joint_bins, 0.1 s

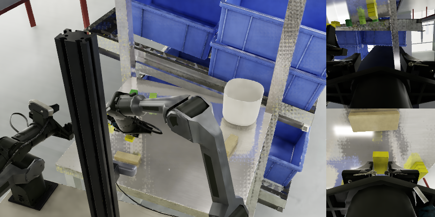R joints 67 114 -85 -37 54 88, 258 79 71, 46 9 -88, -1 100 9, 26. L joints -10 1 0 -3 11 10, 183 264 153, 97 -17 -15, 19 97 13, 85. Camera -555 -334 887, 74 27 -62, 34 -94 -1

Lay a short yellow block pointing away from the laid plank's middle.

127 132 127 128 128 128 46 128 128 128 128 128 128 255
